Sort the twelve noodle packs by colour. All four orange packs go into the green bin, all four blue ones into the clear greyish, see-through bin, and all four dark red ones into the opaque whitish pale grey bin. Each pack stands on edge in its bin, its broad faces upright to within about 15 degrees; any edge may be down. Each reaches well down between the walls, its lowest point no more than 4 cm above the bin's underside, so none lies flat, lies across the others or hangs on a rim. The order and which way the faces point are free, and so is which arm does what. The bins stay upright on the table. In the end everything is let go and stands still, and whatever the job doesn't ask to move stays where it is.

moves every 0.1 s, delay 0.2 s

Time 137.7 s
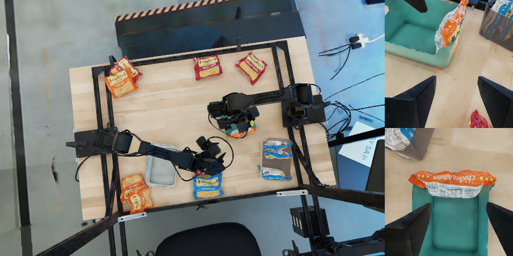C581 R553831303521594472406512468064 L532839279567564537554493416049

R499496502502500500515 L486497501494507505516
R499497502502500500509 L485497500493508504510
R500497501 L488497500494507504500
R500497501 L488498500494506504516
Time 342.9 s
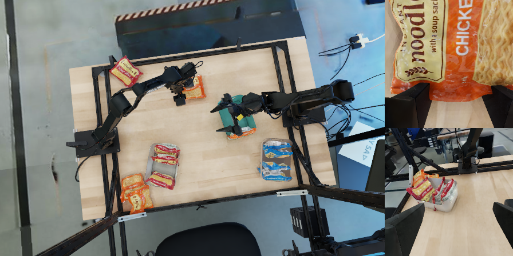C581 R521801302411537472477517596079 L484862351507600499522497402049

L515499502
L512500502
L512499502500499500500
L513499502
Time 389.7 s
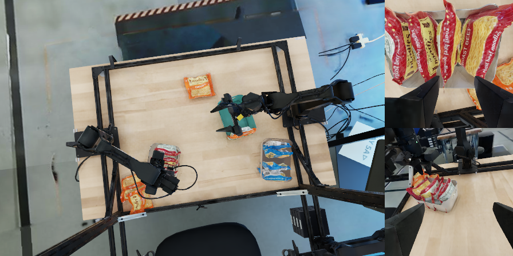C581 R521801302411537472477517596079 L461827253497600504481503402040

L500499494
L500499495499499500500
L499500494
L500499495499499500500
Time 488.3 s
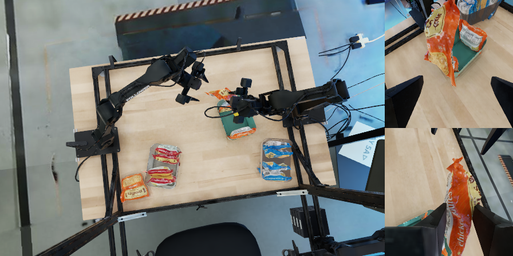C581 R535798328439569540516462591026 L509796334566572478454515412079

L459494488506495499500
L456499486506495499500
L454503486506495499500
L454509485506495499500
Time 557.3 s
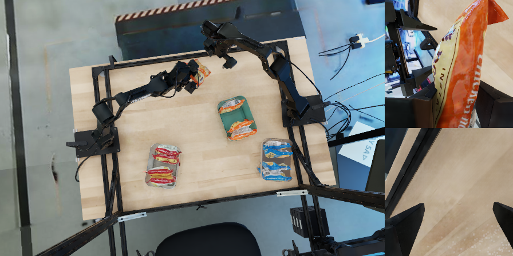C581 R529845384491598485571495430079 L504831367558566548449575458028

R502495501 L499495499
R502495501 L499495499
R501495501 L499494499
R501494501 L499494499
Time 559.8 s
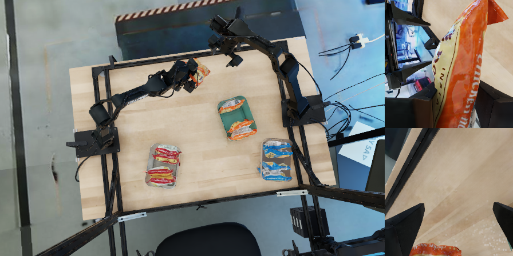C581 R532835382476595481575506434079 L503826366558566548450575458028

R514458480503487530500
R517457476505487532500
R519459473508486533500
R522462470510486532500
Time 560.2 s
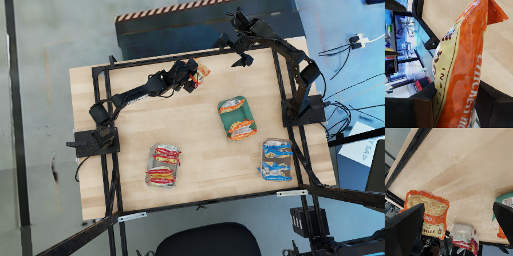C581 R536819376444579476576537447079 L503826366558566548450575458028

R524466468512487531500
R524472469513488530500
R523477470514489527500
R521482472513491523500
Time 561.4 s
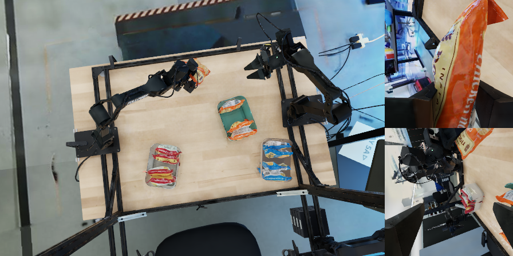C581 R554795352409526469530595490079 L503826366558566548450575458028

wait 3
L501500500
L507498500501501497490
L514496500503502494490
L521495499504502491490
L525493497504502489490
L529490495504503486490
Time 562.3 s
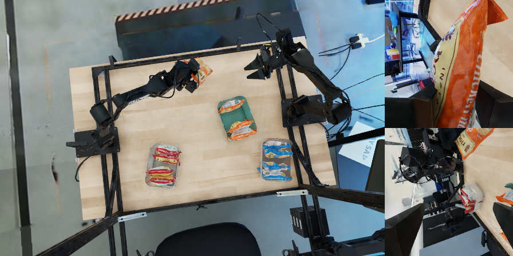C581 R554795352409526469530595491079 L507824367562561549453579461028

L531489494505504484490
L532487491505505483490
L531485487505505482490
L529483484505505481490
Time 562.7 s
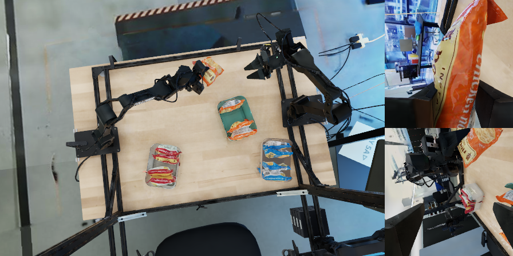C581 R554795352409526469530595491079 L519820365575544550469590468028

L526483483505506481490
L522483481504506481490
L518483480504506482490
L514484479504506483490
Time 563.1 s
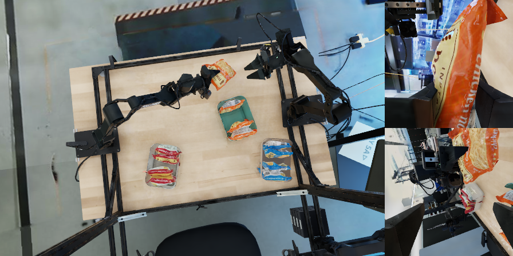C581 R554795352409526469530595491079 L530813359587519546491597476028

L510486481503505485490
L507488482502505487490
L505489484502504489490
L503493489502503492490
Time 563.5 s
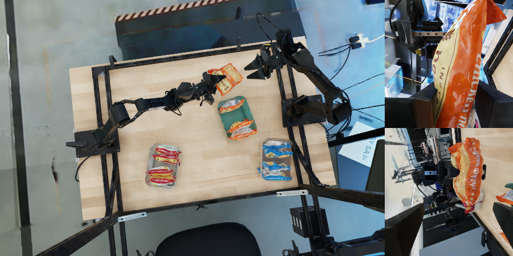C581 R554795352409526469530595491079 L536807351592496540512597481028

L501496494501502495490
L501499497
L500501499
hold
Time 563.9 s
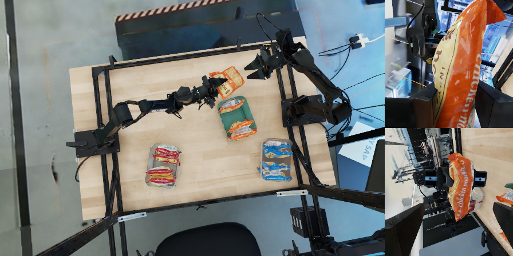C581 R554795352409526469530595491079 L537804347592486536522596482028

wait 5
R489507498497499499500
R480513497495498499500
R483511498496499499500
R486507497
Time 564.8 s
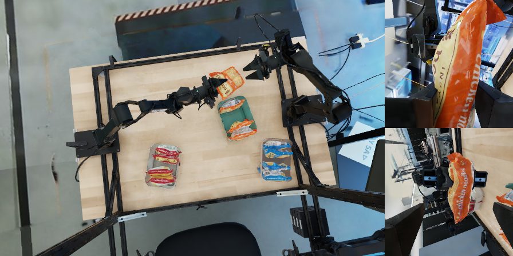C581 R552796351409526467531595489079 L537804347592486536522596482028

R485506496500500500500
R487505496
R489504497
R490504497
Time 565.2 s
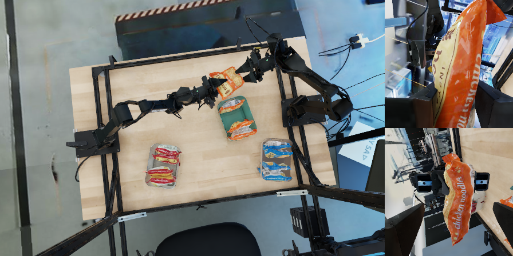C581 R545800350410526466532594487079 L537804347592486536522596482028

R491503497
R493502497
R494502498
R496502498
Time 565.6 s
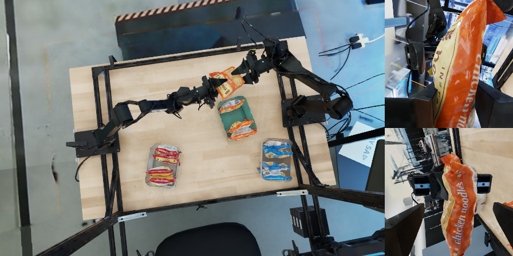C581 R542801348410526466532594487079 L537804347592486536522596482028

R497501499499500500460
R496501498499500500460
R496502499500500500463
R496502500501500500460
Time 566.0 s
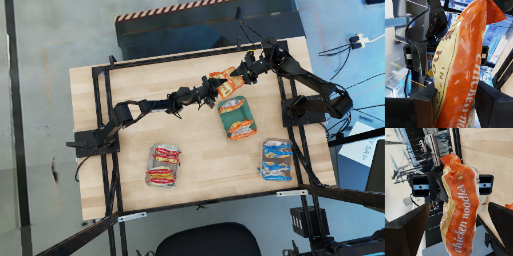C581 R540801348410526466532594487057 L537804347592486536522596482028

R497501499500500500463
R498500499500500500474
R499500499500500500476
R499499499500499500476
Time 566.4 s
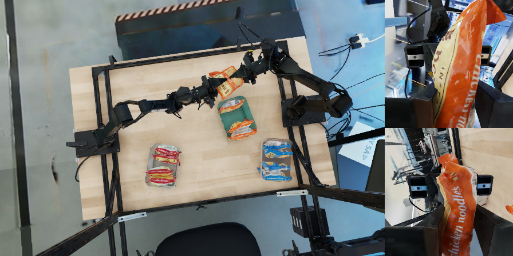C581 R539802348409526467532594486025 L537804347592485536522596482028

R499500499500499500476
hold
L502500499
hold
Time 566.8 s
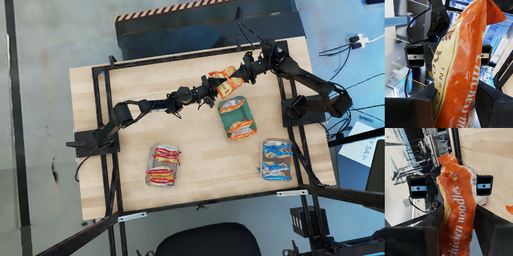C581 R539802348409526467532594486025 L537804347592485537522596482028

L501499499
R499500498 L501501499
hold
hold
L501501499
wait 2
R499500498 L501499499
L501501499
R499499499 L501501499500500501540
L501500500500500501540
L500501499500500501540
L498500500500500500527
L496501499500500500512
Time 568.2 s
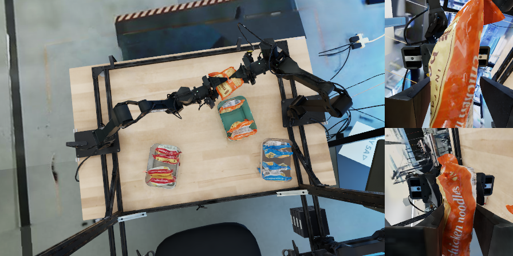C581 R539802347410526466532594486025 L537804347592487536521596482060

L494501497500500500505
R503498501 L493501497
R506496502 L493500497
R507495503 L494501497
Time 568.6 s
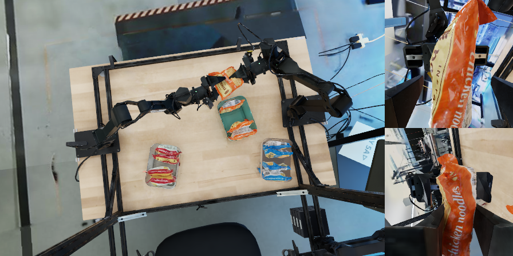C581 R539802347410526466532594486025 L535805346592486536521596482079

R506495502 L494501499
R505496502 L495501499
R503498501 L497501499
R503498501 L497500499
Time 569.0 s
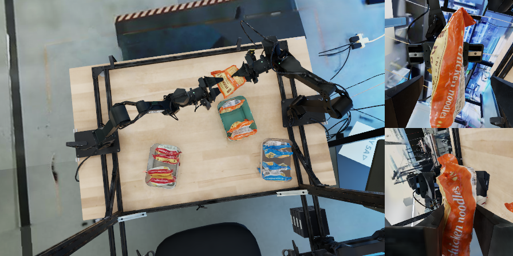C581 R541800348410526466532594486025 L533805345592486536521596482079

R504497501 L497501499
R504497501 L496501499
R504496501 L496500499
R504496502 L497501498
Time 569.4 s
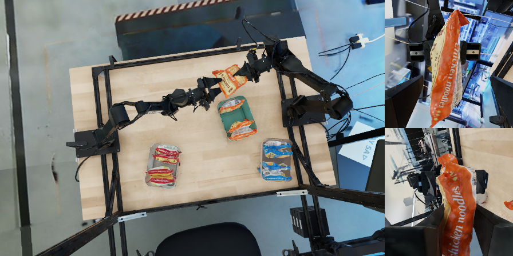C581 R543800349410526466532594486025 L532805345592486536521596482079

R504497501 L497500498
R504497501 L496500499
R504497502 L496500499
R504497502 L497501498
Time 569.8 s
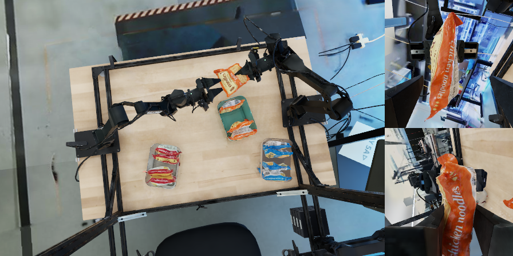C581 R544799350410526466532594486024 L531805344592486536521596482079

R504497502 L497501499
R504496501 L496500499
R503498501 L498500499
R501498500
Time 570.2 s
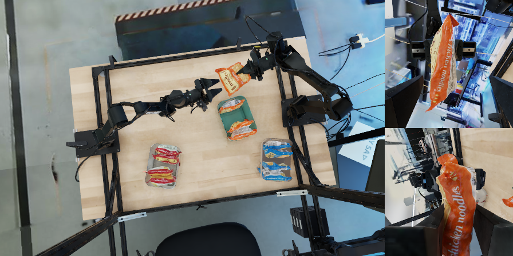C581 R546798350410526466532594486024 L529806344592486536521596482079

hold
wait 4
L497501499501500501500
L489505493502502506500
L477511486504505513500
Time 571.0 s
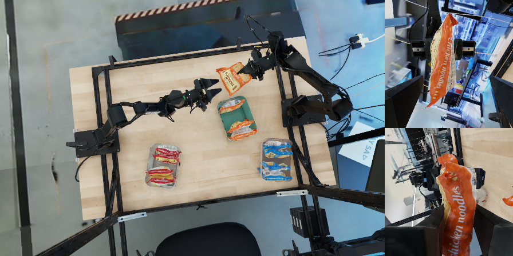C581 R546797350410526466532594486025 L529805344592486536521596482079

L466518479506508519500
L457524472506510521500
L450529468506511521500
L447533465505512520500
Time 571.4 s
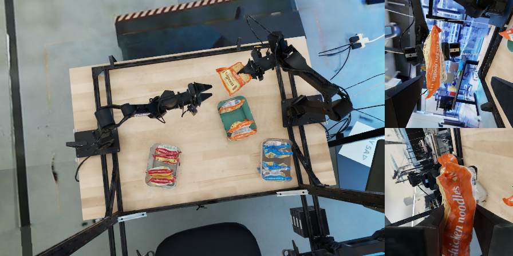C581 R546797350410526466532594486025 L518810337596502528502599487079

L450533466503512517500
L459528472501509513500
L475518482501506508500
L490507492501503503500
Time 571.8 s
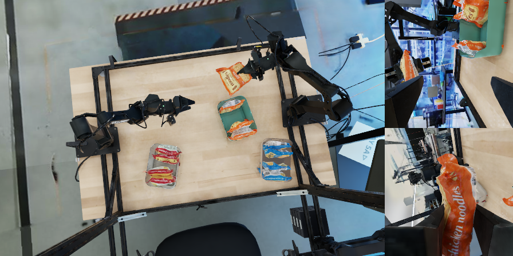C581 R546797350410526466532594486025 L498821324596525513475597494079

L498502498
hold
hold
hold
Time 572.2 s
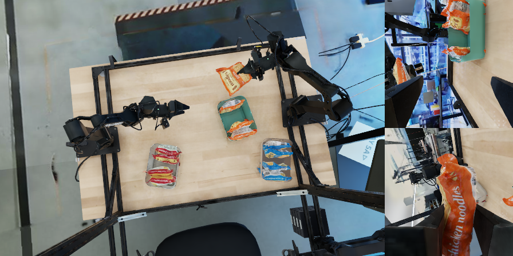C581 R546797350410526466532594487025 L494824321595530509471595496079

R499501500
R496502498503499498490
R492505496507497496490
R488509493511496494490
R486511490514494492490
R485513485517491490490
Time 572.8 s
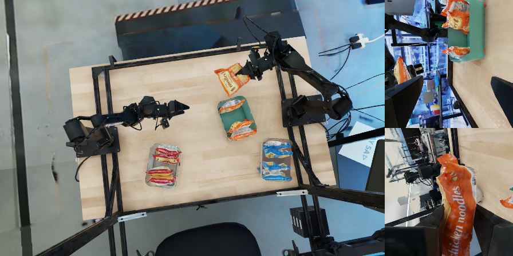C581 R544798349412531465536593493025 L494824321595530509471595496079

R486515482520487489490
R488517478522484488490
R492519476525481487490
R497519474527477486490
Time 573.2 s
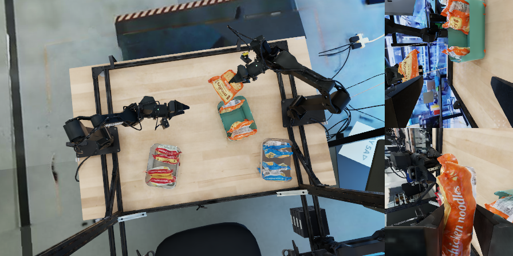C581 R538804342423552463547586522025 L494824320595530509471595496079

R501517473528473486490
R506515473528471486490
R510512476527469486490
R513510478526467486490
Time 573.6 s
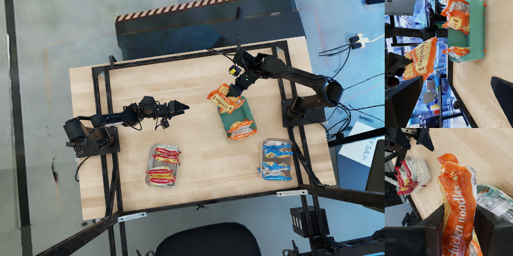C581 R538811331448578465545560566025 L494824320595530509471595496079

R515506481525466487490
R515502485523466489490
R514499488520468490490
R513498491517472490490
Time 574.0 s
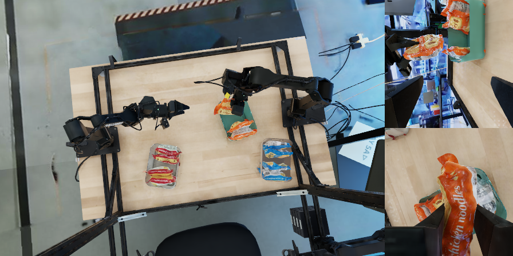C581 R543815322478595478513525596025 L494824320595530509471595496079

R511498494514477492490
R508497496510483494490
R504498498506490497490
R501499499502496499490
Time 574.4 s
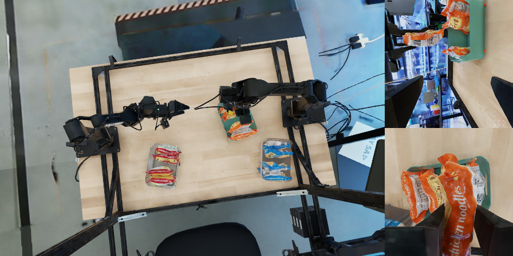C581 R549814318495600494479505598025 L494824320595530509471595496079

hold
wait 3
R500513501501500498490
R500526501501500496490
R500532501500500496490
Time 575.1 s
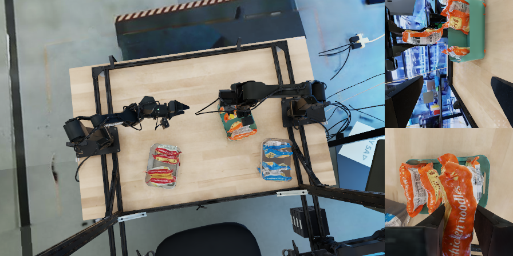C581 R549814318497600497473502596025 L494824320595530509471595496079

R500531502500500496490
R500531501
R500530501
R500529501
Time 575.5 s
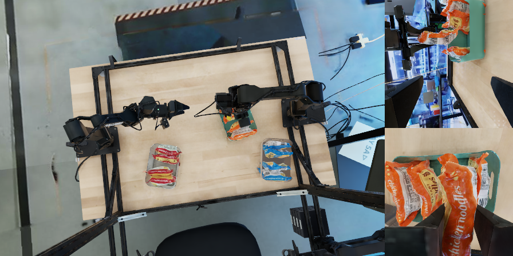C581 R549826318502600498473503596025 L494824321595530509471595496079

R500526500
R500517501
R500514501
R499513502
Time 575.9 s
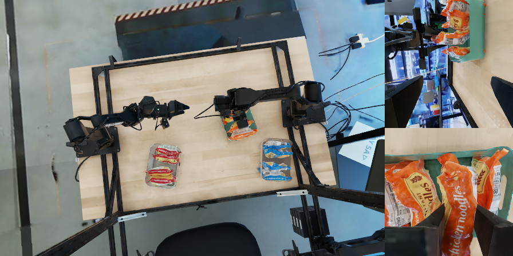C581 R549837318502600498473503596025 L494824321595530509471595496079

R500512502
R500509503
R499507504499500500490
R499506503
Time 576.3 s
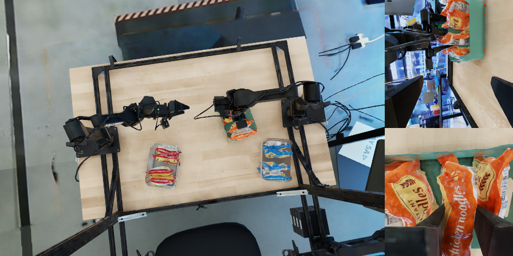C581 R549842319502600498473503596025 L494824321595530509471595496079

R499503504
R499502504499500499490
R499501504
R499500504499500500490
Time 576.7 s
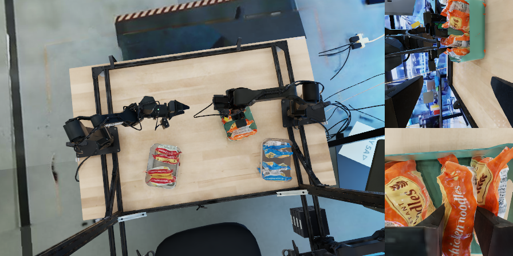C581 R549843320502600497473504596025 L494824321595530509471595496079

R499501504498500500490
R498501504
R499500503
hold
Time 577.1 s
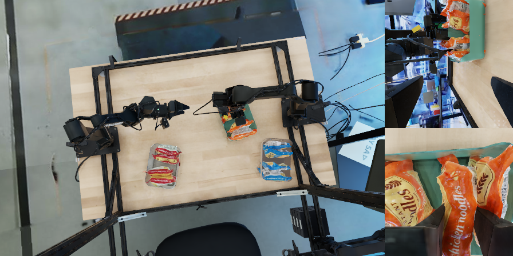C581 R549844322503600495473506596025 L494824321595530509471595496079

hold
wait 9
R500501501500500498490
R499502503500500496490
R497502504500500495490
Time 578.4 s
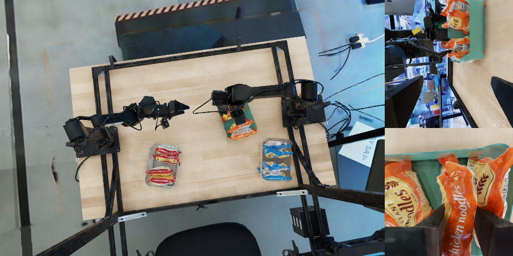C581 R548844323503600494473506596025 L494824321595530509471595496079

R498502504501500495490
R498501502
hold
hold
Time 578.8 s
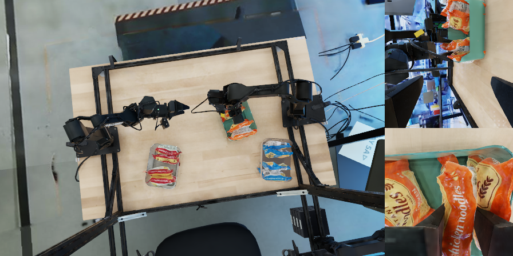C581 R547844324509599494473508596024 L494824321595530509471595496079

hold
hold
R500500501
R500501501
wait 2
R500501500501500500514
R500500499
R501500498500500500505
R501499499
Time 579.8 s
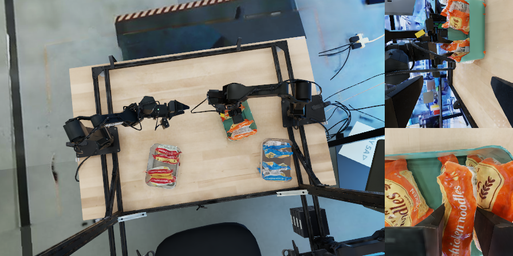C581 R547845324509599495473507596030 L494824321595530509471595496079

R501494499
R501490500
R500487500
R499488500
